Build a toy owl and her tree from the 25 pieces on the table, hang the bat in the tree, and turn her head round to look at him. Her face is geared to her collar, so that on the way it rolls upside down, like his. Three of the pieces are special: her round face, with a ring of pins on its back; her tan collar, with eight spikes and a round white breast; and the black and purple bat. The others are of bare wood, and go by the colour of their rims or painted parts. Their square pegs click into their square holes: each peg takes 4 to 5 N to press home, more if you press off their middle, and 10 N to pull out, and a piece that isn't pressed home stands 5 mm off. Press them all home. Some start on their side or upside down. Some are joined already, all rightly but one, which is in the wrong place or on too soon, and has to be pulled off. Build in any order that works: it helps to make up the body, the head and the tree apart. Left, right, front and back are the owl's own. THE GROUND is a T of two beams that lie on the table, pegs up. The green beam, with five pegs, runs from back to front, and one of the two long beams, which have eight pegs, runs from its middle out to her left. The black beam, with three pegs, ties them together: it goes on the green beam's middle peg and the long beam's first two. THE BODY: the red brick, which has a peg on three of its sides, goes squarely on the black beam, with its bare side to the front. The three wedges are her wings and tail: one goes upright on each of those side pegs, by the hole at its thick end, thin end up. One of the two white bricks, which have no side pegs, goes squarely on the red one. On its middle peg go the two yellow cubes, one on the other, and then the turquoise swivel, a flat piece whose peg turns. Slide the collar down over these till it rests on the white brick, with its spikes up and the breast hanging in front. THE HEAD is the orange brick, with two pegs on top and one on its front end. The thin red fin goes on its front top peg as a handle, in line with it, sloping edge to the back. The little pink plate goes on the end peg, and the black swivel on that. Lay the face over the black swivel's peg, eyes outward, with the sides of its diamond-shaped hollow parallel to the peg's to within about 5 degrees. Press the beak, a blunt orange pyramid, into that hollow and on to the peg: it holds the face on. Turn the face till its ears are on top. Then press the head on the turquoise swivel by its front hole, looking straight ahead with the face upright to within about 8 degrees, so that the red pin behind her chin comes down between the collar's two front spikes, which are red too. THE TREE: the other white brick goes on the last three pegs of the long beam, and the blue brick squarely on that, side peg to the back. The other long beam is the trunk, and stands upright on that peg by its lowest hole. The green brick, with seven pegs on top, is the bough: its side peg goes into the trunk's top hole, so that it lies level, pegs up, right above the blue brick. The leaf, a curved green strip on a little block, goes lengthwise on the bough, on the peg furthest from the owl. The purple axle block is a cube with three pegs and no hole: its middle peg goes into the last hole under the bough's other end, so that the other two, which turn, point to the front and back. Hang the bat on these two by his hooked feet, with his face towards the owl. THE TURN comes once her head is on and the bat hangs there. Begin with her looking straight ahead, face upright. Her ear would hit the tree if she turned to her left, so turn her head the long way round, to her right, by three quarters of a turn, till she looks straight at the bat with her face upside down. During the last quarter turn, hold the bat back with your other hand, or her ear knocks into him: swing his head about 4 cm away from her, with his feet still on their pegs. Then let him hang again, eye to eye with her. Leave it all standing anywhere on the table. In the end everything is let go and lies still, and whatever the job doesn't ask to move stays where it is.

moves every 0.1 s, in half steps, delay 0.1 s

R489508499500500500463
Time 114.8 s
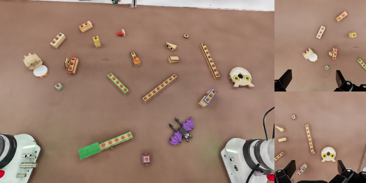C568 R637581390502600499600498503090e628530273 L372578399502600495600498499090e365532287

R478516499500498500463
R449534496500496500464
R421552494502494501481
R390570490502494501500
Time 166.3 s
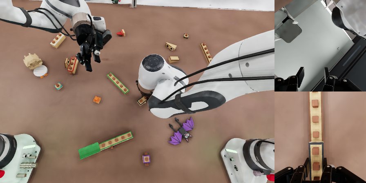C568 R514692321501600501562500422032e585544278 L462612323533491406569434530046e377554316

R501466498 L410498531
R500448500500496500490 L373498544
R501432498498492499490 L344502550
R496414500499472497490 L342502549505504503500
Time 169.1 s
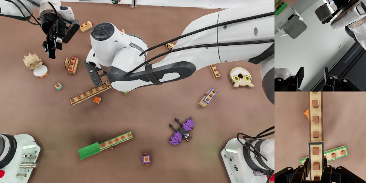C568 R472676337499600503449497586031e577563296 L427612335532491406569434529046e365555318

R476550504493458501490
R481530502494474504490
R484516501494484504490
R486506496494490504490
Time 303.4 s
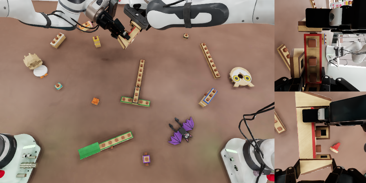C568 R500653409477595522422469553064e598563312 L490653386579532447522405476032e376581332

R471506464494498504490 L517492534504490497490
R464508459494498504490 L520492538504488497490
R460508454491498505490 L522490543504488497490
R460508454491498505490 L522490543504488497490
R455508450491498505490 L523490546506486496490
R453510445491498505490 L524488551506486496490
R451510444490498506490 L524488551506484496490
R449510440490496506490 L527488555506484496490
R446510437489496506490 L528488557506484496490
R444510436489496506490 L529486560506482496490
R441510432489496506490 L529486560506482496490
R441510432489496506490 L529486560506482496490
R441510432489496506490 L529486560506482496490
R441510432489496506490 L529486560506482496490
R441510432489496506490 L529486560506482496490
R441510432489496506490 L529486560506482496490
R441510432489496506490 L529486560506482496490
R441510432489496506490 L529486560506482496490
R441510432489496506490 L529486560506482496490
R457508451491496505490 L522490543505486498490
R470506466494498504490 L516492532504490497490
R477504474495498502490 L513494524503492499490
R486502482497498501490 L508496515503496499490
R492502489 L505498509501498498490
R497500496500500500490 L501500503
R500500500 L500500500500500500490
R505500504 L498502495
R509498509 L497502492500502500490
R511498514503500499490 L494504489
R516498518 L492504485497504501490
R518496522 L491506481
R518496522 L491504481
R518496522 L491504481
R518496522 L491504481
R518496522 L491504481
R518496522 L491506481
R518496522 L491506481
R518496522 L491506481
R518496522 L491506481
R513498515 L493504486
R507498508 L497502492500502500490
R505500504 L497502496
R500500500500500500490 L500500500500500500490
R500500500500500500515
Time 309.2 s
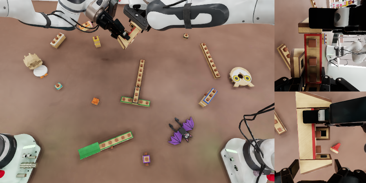C568 R499653408477595523422469554078e598562311 L490653386579532447522405476032e376580332

R511458490
R516450485
R519452483
R523456480
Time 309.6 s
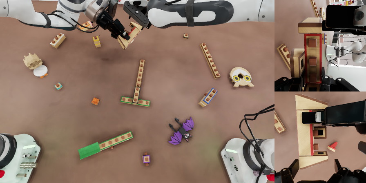C568 R500648408477594524422467553078e599560310 L490653386579532447522405476032e376580332

R520468481495502497500 L495506497504500506490
R515478483494502499500 L489512495509500513490
R511490485494502499500 L474528485521500530490
R507496486493502501500 L461542475532500544490
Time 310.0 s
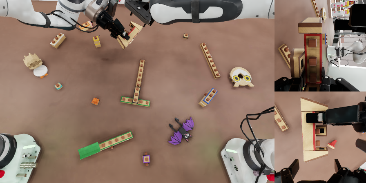C568 R501642407478594525421467552078e600556307 L490654386578534448524406475032e376578331

R506500487493502501500 L444556460544500563490
R505500489493502501500 L431564450551500575490
R504498491493502501500 L418568444556502584490
R504498491493502501500 L413568441557502586490
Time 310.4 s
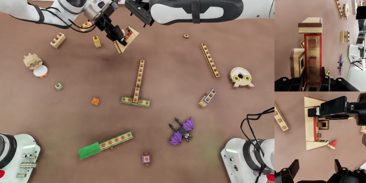C568 R502642407478594525421468552078e600556307 L484663384565564459548423458032e380565323

R505498494493502501500 L412566443559502585490
R503498495 L413566446558500583490
L424568451554500574490
L433570455546502566490
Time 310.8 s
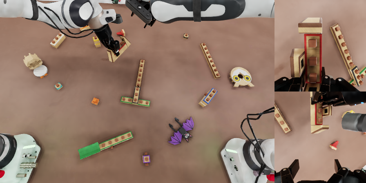C568 R502642406478595523422469555078e601556307 L471673377530594482574465442032e388551309

L451574468535502547490
L465578481526502534490
L480572495516502518490
L489568504510504511490
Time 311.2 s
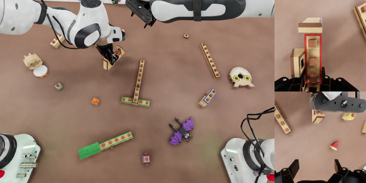C568 R502642405478595522422469555078e601556307 L464683370505600498579495439032e396547301

L499558511506504505490
L506550511505504504490
L511538510
L514528509
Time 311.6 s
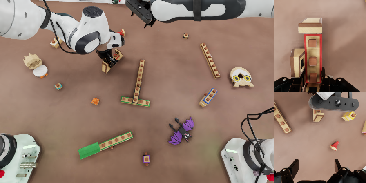C568 R502642405478595522422469555078e601556307 L461689370503600500579498439032e398549302

L515520509
L515518509
L515516509
L515516509
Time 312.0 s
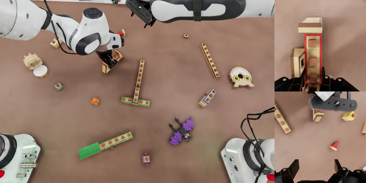C568 R502642405478595522422469554078e601556307 L461690370502600500579498438032e398550302

L515516509
L512514508
L507510508
L502504505
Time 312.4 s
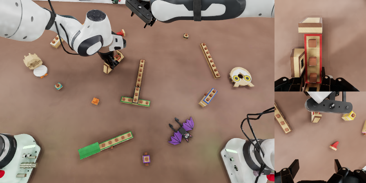C568 R502642405478595522422469554078e601556307 L463692371501600501578500437032e399551303

hold
hold
L496498498
L497498496
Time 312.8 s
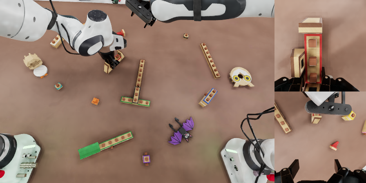C568 R502642405478595522422469554078e601556307 L463693372501600502578500437032e400552304

L497498496
L497498496
L497498496
L497498496
L497498496
L497498496
L497498496
L497498496
L497498496
L497498496
L497498496
L497498496
L497498496
L497498496500500500515
L497498496500500500515
L497498496500500500515
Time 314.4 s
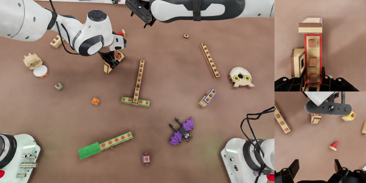C568 R502642406478595522422469554078e601556307 L463693372501600502578500437035e400552304

L497498496500500500509
hold
hold
hold
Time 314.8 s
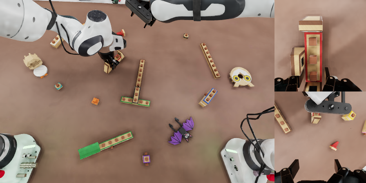C568 R502642406478595522422469554078e601556307 L463693371501600502578500437047e400552303

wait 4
L502496501
L502488501
L502472501
L503458499
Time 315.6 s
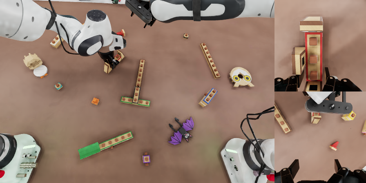C568 R502642406478595522422469554078e601556307 L463692371501600502578500437047e399551303

L499440497
L496426494
L487418494
L478416494
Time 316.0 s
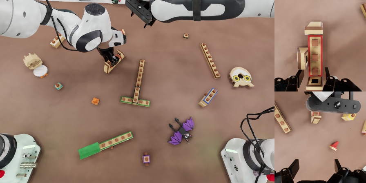C568 R502642406478595522422469554078e601556307 L463684372501600503578501437047e397548300

L455416501496504500500
L433418506496508500500
L405420515496514500500
L385420519494516499500
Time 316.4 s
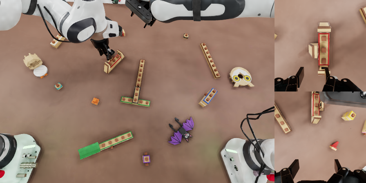C568 R502642406478595522422469554078e601556307 L457672375500600504577503437047e391542295

L375422521495518497506
L375420521493518497506
L400436530494518495506
L424450539494518495500
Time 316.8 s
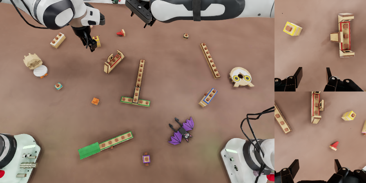C568 R502642406478595522422469554078e601556307 L436660381498600504572504431053e383536290

L473484562494518495500
L512512583492518494500
L553540609492518494500
L580564631491518496500
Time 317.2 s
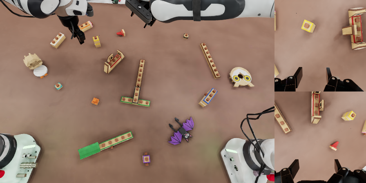C568 R502642406478595522422469554078e601556307 L427655388498600505566505425053e380536291

L585584633491518496500
L583592625491516496500
L567588598492514498500
L552574573494512499500
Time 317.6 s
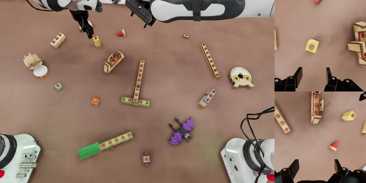C568 R502642406478595522422469554078e601556307 L435664404500600503562502421053e385546305

L535554547496510500500
L525536532497508501500
L517522519497506501500
L514514513497506501500
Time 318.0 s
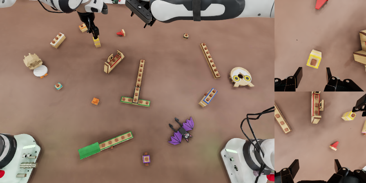C568 R502642406478595522422469554078e601556307 L439672410500600501561501420053e388554312

L512512512497506501500
L513512510497506501500
L513512510497506501500
L513512510497506501500
L513512510497506501500
L513512510
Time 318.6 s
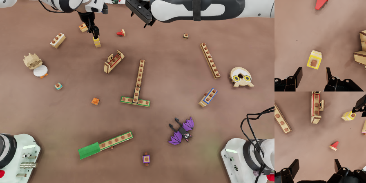C568 R502642406478595522422469554078e601556307 L439672410500600501560501420053e388555313

L510510511
L505508509
L502502505
hold
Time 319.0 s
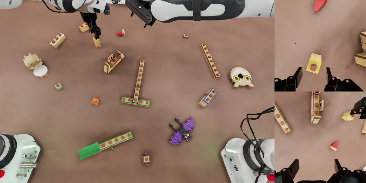C568 R502642406478595522422469554078e601556307 L441674411500600500558500419053e389557315

L499496497
L498494495
L498496495
L499496493
L499496493
L499496493
L499496493
L499496493
L499496493
L499496493
L499498493
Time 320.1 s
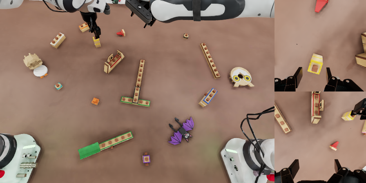C568 R502642406478595522422469554078e601556307 L441673412500600501558501419053e390557315

L499500493
L500500496
hold
hold
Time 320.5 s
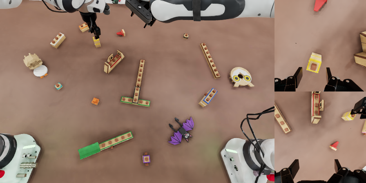C568 R502642406478595522422469554078e601556307 L441673411500600500559500419053e389557314

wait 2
L500502504500510500500
L498502504500520500500
L498504504500528500500
L498504504500530500500
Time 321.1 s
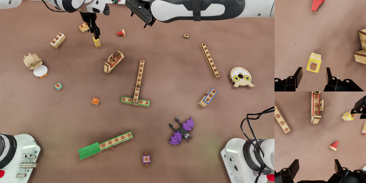C568 R502642406478595522422469554078e601556307 L441673411500600500554500416053e389557314

L497508505500534500500
L497512505500538500500
L499516506502530501500
L499518506502518501500
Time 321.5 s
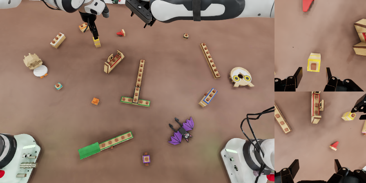C568 R502642406478595522422469554078e601556307 L440673411500600500539499408053e389557314

L500522509502508501500
L501522512504504500500
L502536514
L502548514
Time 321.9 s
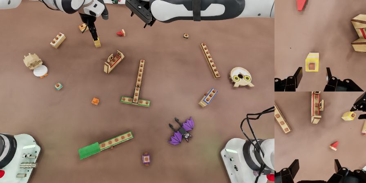C568 R502642406478595522422469554078e601556307 L440675410500600499535499406053e389557315

L502556514
L503560517
L502556519
L504548520
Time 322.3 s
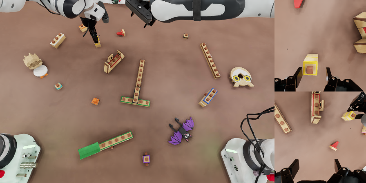C568 R502642406478595522422469554078e601556307 L440680409501600499535499406053e389558316

L503536521
L503528521504504502500
L501520521505504503500
L502516523505504503500
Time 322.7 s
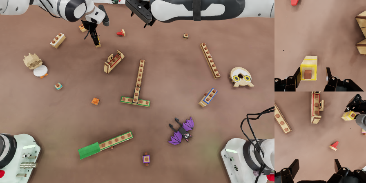C568 R502642406478595522422469554078e601556307 L440684409501600498535498406053e389560317

L502514523505504503500
L502514523505504503500
L502514523
L502514523
L504514520
L506512516
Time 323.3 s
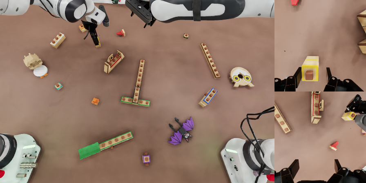C568 R502642406478595522422469554078e601556307 L439685410500600500532500405053e389561317

L504506511
L504502506
L501498503500496500460
L501496498499496502460
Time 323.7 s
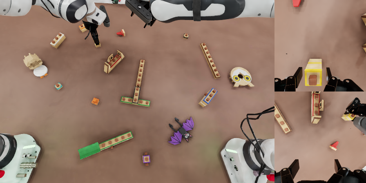C568 R502642406478595522422469554078e601556307 L440686412501600501532501405052e389563319

L499496497499498502460
L498498495499500502465
L498498495497500501468
L498498495497500501468
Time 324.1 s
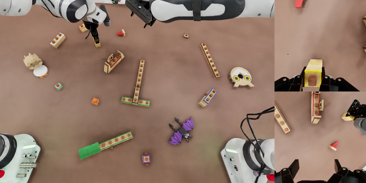C568 R502642406478595522422469554078e601556307 L440686412501600501533501406032e389563319

L498498495497500501468
L500498496
hold
hold
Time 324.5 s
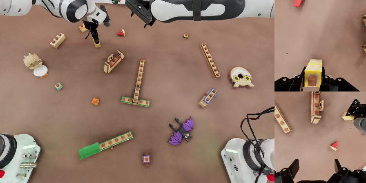C568 R502642406478595522422469554078e601556307 L440686412500600500533500406032e389563319

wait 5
L500494500
L500490500
L500478500
L499468497
L493456497500498500490
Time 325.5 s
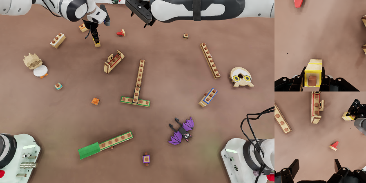C568 R502642406478595522422469554078e601556307 L440685412500600500533500406032e389562319

L486446496500496500490
L462442496500486500490
L437442497501478498490
L397450498501464498490
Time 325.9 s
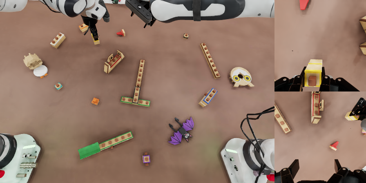C568 R502642406478595522422469554078e601556307 L439679413499600501536501407032e388560317

L363458495499454497490
L341464491499446497490
L331466487499442497490
L334466486500440496490
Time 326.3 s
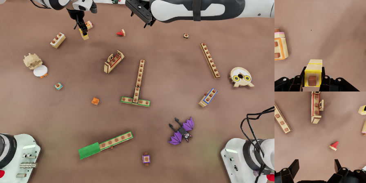C568 R502642406478595522422469554078e601556307 L420673416498600501555502416032e382555315

L339466486500440496490
L347468487503442495490
L352470490503442495490
L377484489503450495490
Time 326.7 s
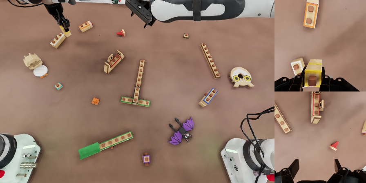C568 R502642406478595522422469554078e601556307 L395669417497600500577502436032e375550312

L399498490503458495490
L437514488503470495490
L466526488503480495490
L489528490504488495490
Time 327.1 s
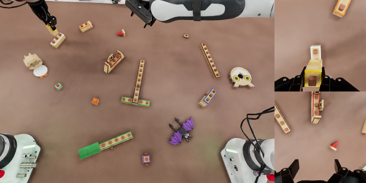C568 R502642406478595522422469554078e601556307 L379668417497600499588502452032e370548311

L499526493504492495490
L502522496504494495490
L501518498504496495490
L502514501504496495490
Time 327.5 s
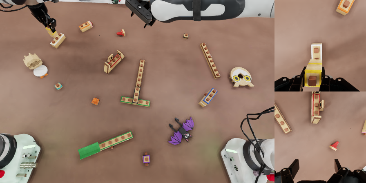C568 R502642406478595522422469554078e601556307 L378671416497600499589502454032e370548311

L502510501504496495490
L501510503504496495490
L501508503504496495490
L502508501504496495490
